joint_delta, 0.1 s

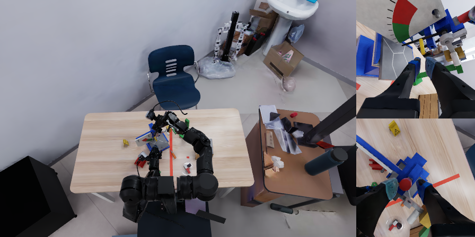R joints 77 2 -68 55 67 19 -67, 399 91 278, 21 47 -85, 92 -40 1, 28. L joints 20 -9 24 102 -62 13 -22, 307 96 193, 98 0 -18, 15 -57 81, 7. Camera -178 -35 1368, 50 -1 -87, -3 -100 0

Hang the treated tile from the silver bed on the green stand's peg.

R500500500500500500500499 L524460537492588553479505
